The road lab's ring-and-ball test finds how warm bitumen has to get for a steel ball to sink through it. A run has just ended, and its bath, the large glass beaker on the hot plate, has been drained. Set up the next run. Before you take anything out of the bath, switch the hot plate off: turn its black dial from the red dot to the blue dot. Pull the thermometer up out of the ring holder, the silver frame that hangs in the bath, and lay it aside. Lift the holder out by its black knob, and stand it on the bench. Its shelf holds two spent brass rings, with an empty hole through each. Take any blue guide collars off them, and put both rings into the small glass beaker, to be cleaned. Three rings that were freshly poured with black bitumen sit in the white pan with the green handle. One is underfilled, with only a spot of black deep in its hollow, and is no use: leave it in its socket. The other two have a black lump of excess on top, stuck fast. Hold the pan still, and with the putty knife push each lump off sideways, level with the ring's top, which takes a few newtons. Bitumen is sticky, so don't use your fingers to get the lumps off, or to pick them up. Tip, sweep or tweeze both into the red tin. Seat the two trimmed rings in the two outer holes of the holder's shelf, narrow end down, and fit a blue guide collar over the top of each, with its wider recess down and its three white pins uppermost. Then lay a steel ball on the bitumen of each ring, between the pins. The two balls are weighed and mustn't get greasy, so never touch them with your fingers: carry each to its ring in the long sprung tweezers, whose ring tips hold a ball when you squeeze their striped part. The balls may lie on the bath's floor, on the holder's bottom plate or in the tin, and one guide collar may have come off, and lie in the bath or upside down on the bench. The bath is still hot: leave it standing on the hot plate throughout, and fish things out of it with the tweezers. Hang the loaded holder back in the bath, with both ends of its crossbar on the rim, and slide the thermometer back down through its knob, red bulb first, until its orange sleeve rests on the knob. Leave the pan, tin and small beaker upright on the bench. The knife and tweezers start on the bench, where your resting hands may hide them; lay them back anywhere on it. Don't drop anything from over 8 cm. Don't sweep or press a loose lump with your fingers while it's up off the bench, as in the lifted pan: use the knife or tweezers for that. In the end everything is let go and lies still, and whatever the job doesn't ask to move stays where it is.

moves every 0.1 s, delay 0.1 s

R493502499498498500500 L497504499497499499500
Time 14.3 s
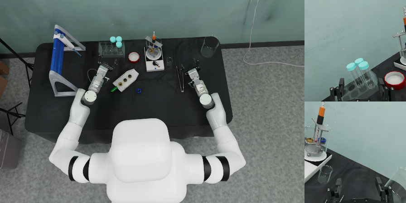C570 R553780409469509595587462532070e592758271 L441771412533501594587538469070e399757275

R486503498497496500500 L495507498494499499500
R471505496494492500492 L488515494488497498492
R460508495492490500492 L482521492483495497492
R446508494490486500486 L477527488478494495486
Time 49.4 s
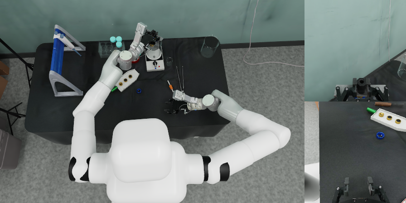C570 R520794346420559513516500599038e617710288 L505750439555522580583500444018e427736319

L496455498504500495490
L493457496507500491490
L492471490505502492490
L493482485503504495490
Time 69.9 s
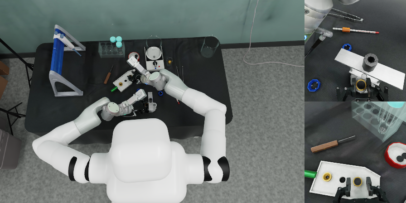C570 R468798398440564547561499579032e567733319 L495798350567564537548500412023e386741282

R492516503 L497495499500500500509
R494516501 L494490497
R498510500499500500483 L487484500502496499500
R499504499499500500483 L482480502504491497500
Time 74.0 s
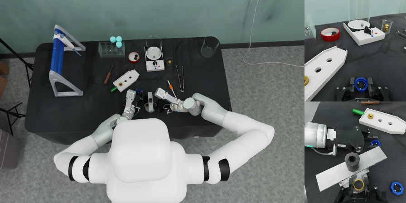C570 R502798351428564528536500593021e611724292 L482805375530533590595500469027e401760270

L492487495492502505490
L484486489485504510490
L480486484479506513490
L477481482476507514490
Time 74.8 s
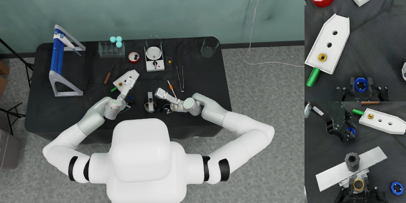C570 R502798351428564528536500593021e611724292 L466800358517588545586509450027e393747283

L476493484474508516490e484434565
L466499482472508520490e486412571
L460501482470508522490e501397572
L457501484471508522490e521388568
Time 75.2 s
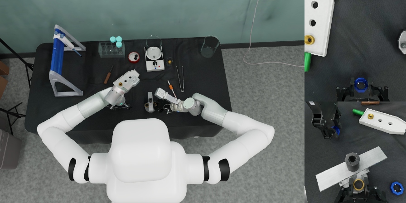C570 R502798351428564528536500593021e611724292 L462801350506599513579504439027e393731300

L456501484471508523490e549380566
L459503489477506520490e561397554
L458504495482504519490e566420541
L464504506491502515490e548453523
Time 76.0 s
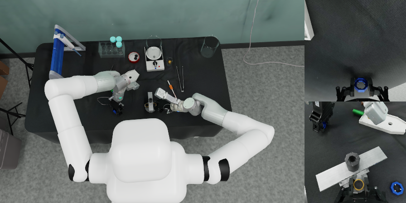C570 R502798351428564528536500593021e611724292 L448806342478595477572500430027e416692324

hold
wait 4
R500500500500500500514 L499501501500500501515
R500500500500500500512 L499501501500500501515
R504493499500500500509 L499493499500500500512
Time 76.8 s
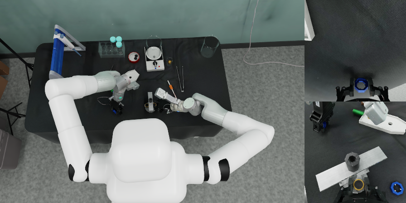C570 R502798351428564528536500593028e611724292 L448806343477595477571500430033e416691324

R508486498 L500485498
R512480509500497500500 L499483499504500496500e489478491
R514477521501495500500 L498485499509500493500e476478484
R517483536502493499500 L496491498515500486500
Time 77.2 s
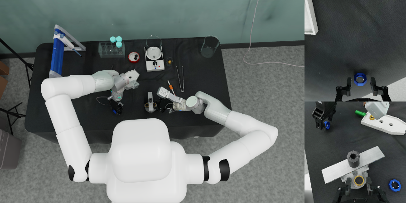C570 R506792352427564523532501595032e612721292 L447801343482597483571501430040e409687319

R517491540502491500500 L497497497520500480500
R514510542502491500507 L498499492522499477500
R513526539501491500507 L500499491522499477500
R509528526500493499506 L499500490521499477500e442533422
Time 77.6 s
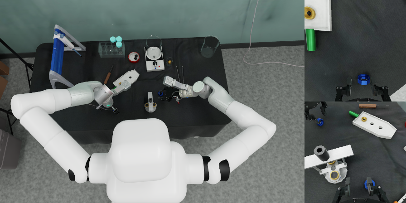C570 R513794365425564515519500598036e609720297 L447801344508599511571502429040e389688304

R506521518500495499500 L498500490521498477500e453537417
R500509508 L497502489521497476500
R499503503 L496502489521498477500
R498500500 L494504488520498478500
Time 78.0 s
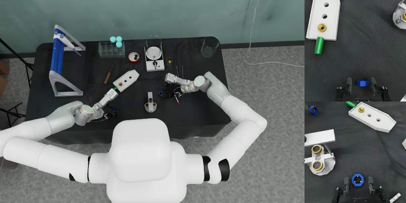C570 R515801371424565511514500599040e603723303 L447799343540581542571502429040e372698277

L492505490520498479500
L491507490520499480500
L492509490519500481500e503522515
L495510491513500486500e504525514
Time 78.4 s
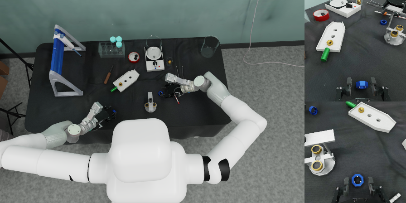C570 R515801371424565510513500599040e603723303 L445798341563543565571501430040e370704270

L496509493508499490500
L499506495503500496500
L500504498
hold
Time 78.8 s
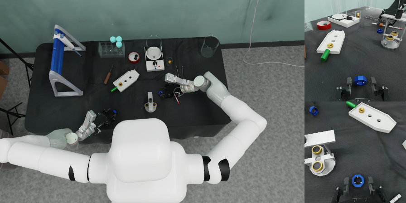C570 R515801371424565510513500599040e603723303 L444800339566533567572500430040e372709274

hold
R495506500 L504505505
R490512500 L508510508
R491517500500499500500 L508513507501501499500
R495517500 L504514504
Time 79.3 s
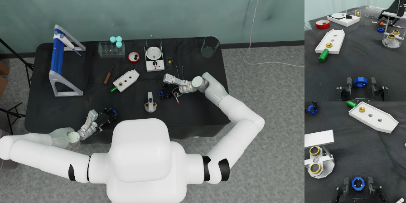C570 R513803371424564510513499599040e601725304 L446803341566533567571500430040e372711277

R499511500500500500478 L501510502500500500477e502509500
R499505499499500500478 L500503501500500500477e499504495
R500501501500500500485 L499500500500499500484
R500500501500500500492 L498501500500499500491
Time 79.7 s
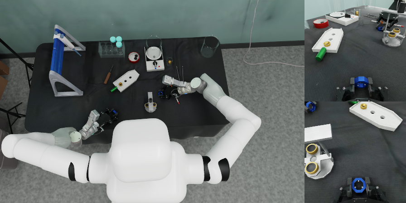C570 R512807371424564509512500599027e599727305 L447806342567532567571500429027e374715278

R501494500500500500492 L499495500499500501491
R501487500500500500492 L499488500499500501491
R501479495501503503490 L499485501495499505490
R501475491502505506490 L500488502490499509490
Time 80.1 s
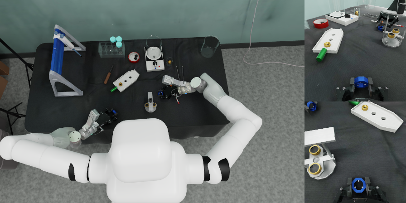C570 R511804370424564509512500599027e601726304 L447804341566536566571500429027e372712276

R502472477503508512490 L501485504484499515490
R503469467504511517490 L501484505480500520490
R505480456503512518490 L503480507478500521490
R505489453502512517490 L503481507477500522490
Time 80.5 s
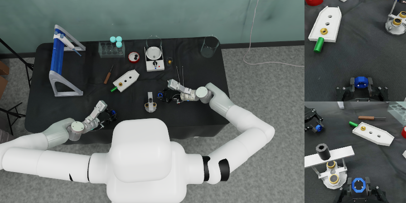C570 R511792361415547523525497597027e610724292 L446803340552568552572499430027e370704269

R500499462501509513490 L505484507477501523490
R497505473500506509490 L507487507477502524490
R491506488500503504490 L508493508477503523490
R488507497 L505499508477502523490e535504575
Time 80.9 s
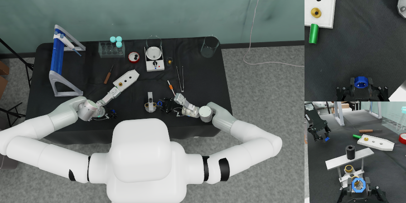C570 R510791349412532534536499593027e615724282 L445801339522595522573499431027e375702284

R490502502 L504503508477502524490e548500576
R496501501e498506499 L505506507477502523490
Re500504497 L502509507480502520490
L499510507484501517490e578462554
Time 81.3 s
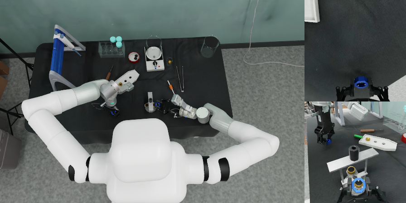C570 R507792349411531534536499593027e614726282 L447803339491599487572498431027e394701311

L495509507492501512490
L494509509499501507490
L498507501
L500503499e504498502
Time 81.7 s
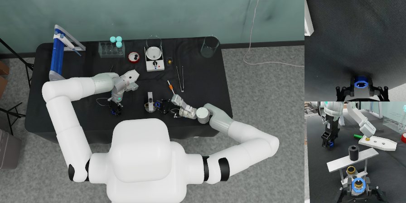C570 R507792349412531534536499593027e614727282 L446807342477595477572501430027e413694323

Le503496501
hold
hold
hold
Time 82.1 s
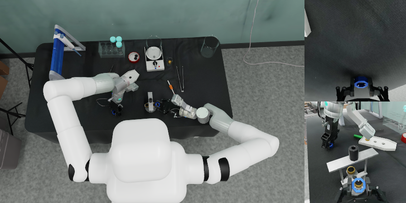C570 R507792349412531534536499593027e614727282 L446807341477594477572500430027e414694324

hold
R497504502 L499500500500500500514
R494508503 L499500500500500500514
R492508503 L499493499500500500512
R492507502 L499486499e503482498
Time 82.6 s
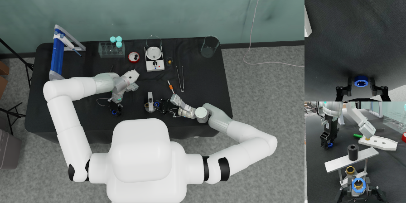C570 R505794350412532534536499593027e613728283 L446807341477595477572501430038e413693323

R493504502 L499483499503500497500e494477493
R494502501 L498484500507500495500
R497501501498500497490 L498491498513500488500
R498501501497500494490 L499496498518500483500
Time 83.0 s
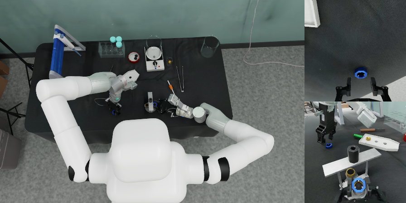C570 R503796350412534534536500593027e612730285 L446802342485598488571502430040e405687317

R498499501497500491490 L500498494519499479500
R499499502496500488490 L501498494520500478500
R499499502496500487490 L500499492520499478500e442529430
R499499502496500487490 L499500491520499479500e452533425
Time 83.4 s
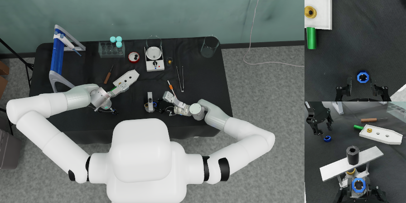C570 R502797350418547531536501593027e612728287 L446801343512598514570502429040e385689300

R499499502496500487490 L499501491520498478500
R498499502496500487490 L499501491519498478500
R498499501498500492490 L497503490518498480500
R498500501500500497490 L496504491517498482500
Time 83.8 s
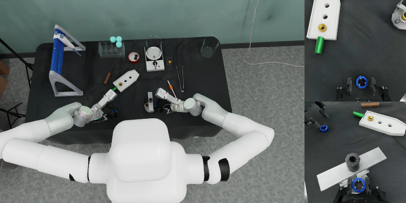C570 R502797351428564528536500593027e611725290 L447799342544577546571502429040e371699274

L495505492511499487500
L494506493506499492500e499507487
L497503497503499496500e499506492
L497504497
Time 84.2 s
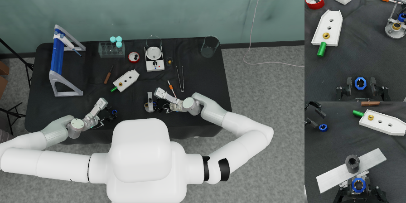C570 R502797351428564528536500593027e610725291 L446800341554564555571500430040e370701267

L499502498
hold
hold
hold
R500500500500500500514 L503506504
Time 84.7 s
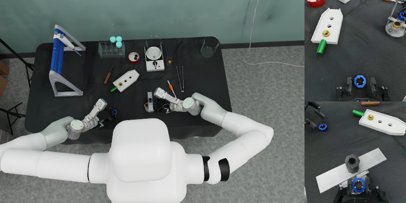C570 R502797351429564528536500593027e610725291 L446800340554564555572500430040e370702267

R500500500500500500512 L506512507
R504495499500500500509 L507517505
R507489498 L504518501
R514488499502494497500 L502512499500501500477
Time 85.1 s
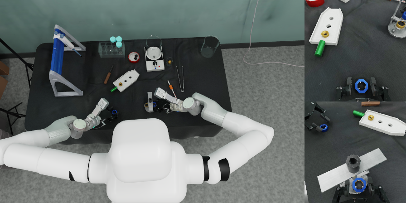C570 R502796350428564528536500593037e611724291 L447805343554564555572500430040e371704272

R519489502504489495500 L500505499500501501477
R525494508507483491500 L500502499500500501484
R528498511509478489500 L500502499499500500491
R528499515510476488500 L500494499499500500491e498500490
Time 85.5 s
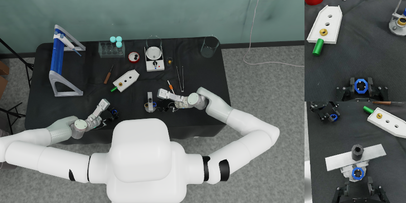C570 R510794350430569517515492598037e613719291 L448806343554564555571501430027e371705274

R527499517510475488500 L500486499499500500491e497497484
R524500519510474488500 L510483501502501497490
R522501521510475488500 L519485502504504495490
R519503523510475489500 L538485504507508492490
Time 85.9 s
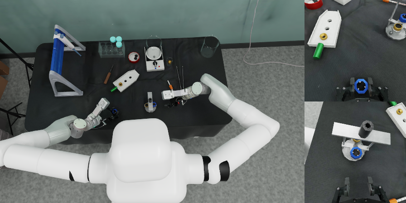C570 R520794355440580502476479595037e610715298 L450802343556562555570500429027e371705272

R518504524509474488500 L553484505509511489490
R518504525509474488500 L563483505510514487490
R516503525510474488500 L565483505510514486490
R517504524510475488500 L559486505509512488490
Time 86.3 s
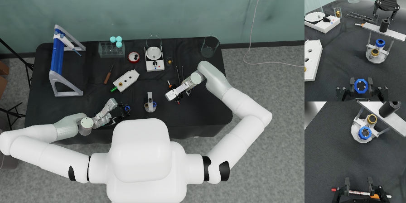C570 R528796363455589492438476575037e602712307 L471794345573544552558499419027e374710282

R516504524509474488500 L551491506507510491490
R517505524509474488500 L536498508504506495490e514521519
R517505524509474488500 L525503509502502498490e511517513
R517504523509475488500 L511504505
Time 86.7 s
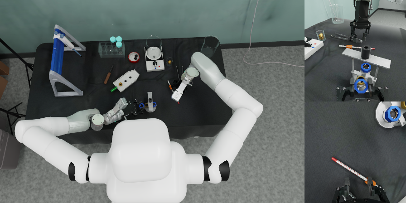C570 R536799372475596491412481543037e594710315 L489791347583531546549500413027e380717293

R517504523510475488500 L505502500
R515504521509476489500
R514504519507477490500e486493509
R510503514505484493500e490494506
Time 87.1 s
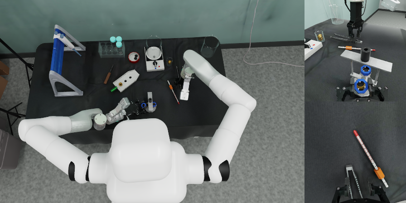C570 R543801380494600498400494506037e588709319 L491792348583531546549500413027e382719294

R508501510504490495500
R504500504502496497500
hold
hold
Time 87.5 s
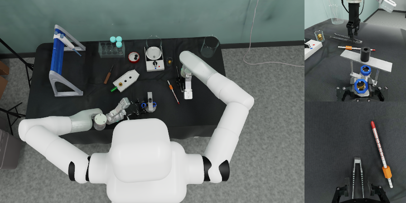C570 R545801384500600502400500494037e586707321 L491792348583531546549500413027e382719294

hold
hold
R501508498 L502504502
R501515495 L505508504
R501519494 L507508504
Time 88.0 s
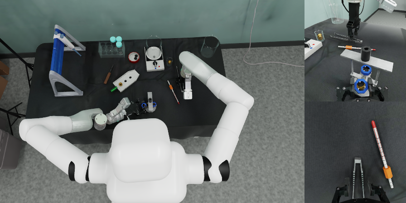C570 R545803383500600503400501494037e585708321 L492794349583531546549500413027e383720295

R501519495 L507506503
R501512497499500500477 L506502503
R500505498499500500477 L505500503
R500501500500500500484 L503500502498500503490
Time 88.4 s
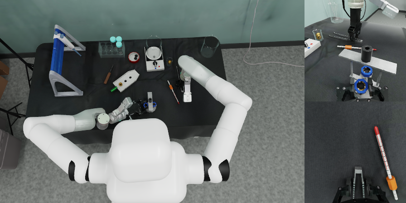C570 R546808382500600502400500494025e585711321 L494795350583531546549500413027e385721297

R500501500500500500495 L502501501496500506490
Re499494501 L502498501495500509490
Re499493502 L502499502494500511490
R501493500500500500506 L502499502494500512490
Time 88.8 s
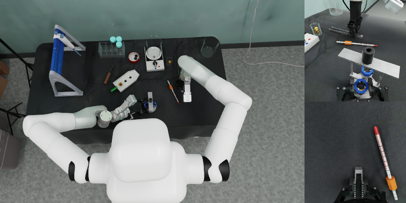C570 R545808382500600502400500494018e585710321 L495796350579542544549500413027e385719299

R501485500 L501500501494501512490
R502480501 L501501500493501512490
R502480501 L501502500493500512490
R501488501 L502500501496500508490
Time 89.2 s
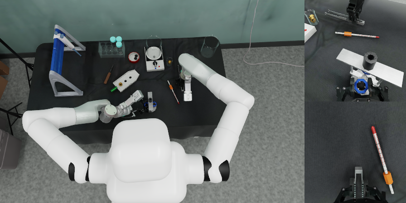C570 R545803382500600502400500494018e586706321 L495797350570560539549500413027e386714302

R501495501 L501501500499501504490
hold
hold
hold
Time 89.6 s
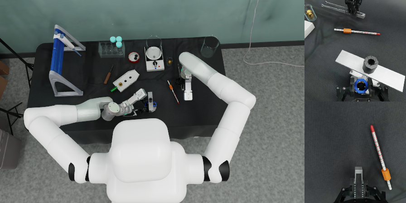C570 R545801382500600502400500494018e586705321 L495797351567564538549500413027e387713304

hold
hold
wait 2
R495497500499504502500 L500501500500500500514
R490496500499507503500 L500501500500500500511
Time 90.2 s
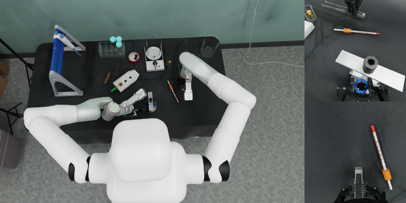C570 R545800381499600501400499496018e586705321 L495797351567564538549501413029e387713304

R480491502498514505500 L496494498500500500509
R470488500496520507500 L493488496
R463484501495525509500 L486487491502499496500
R460484500494527510500 L481490486504498493500
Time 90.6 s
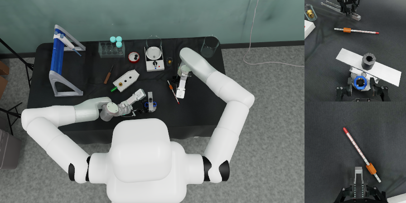C570 R534796381489599497404490524018e584705322 L493794349568562538548501412037e384712299

R459483501494528510500 L468498474506496489500
R459484500494528510500 L461502465508495486500
R458484498494528510500e496494502 L457509462506495486500
R458484497494528510500e497494502 L460508465506495487500
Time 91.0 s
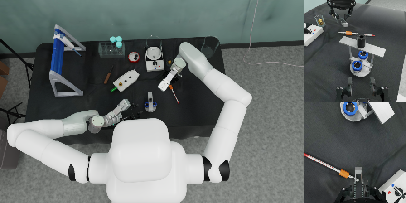C570 R517789382472596497425480563018e582704323 L480792338577543548552502415037e376711285

R460483499495527509500 L470508476504496492500
R459483499495527510500 L480508484501497495500
R458484497494527511500 L491502494501498497500
R458485497494528511500 L496502498
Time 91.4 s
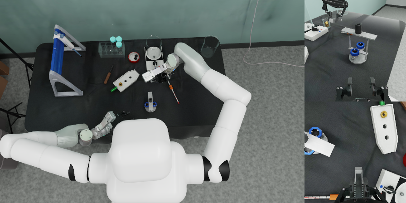C570 R503782382460592504455477586018e582704323 L471794331578534552555500417037e373711278

R459485497494528511500
R459486495494527511500
R458489491493527510500
R456492487493527510500
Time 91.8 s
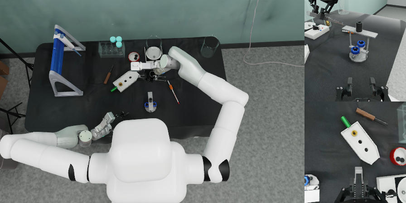C570 R487776383450585516499481598018e581710322 L471794331578534553556500417037e373711277

R455496482493527511500
R456500479493527512500
R460504476493524511500
R463507474493521510500
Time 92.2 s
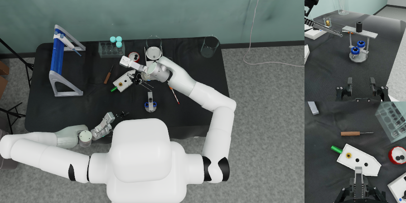C570 R470773379448579534545491589018e574729319 L471794331578534553556500417037e373711277

R478512476494514508500
R491517476495507506500e499524484
R506518484497504502500e515503493
R513516490
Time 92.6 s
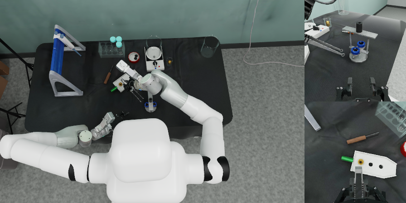C570 R465777372446576537557501582018e568743312 L471794331578534553556500417037e373711277

R510509496
R504505498
R500502499
R500502499
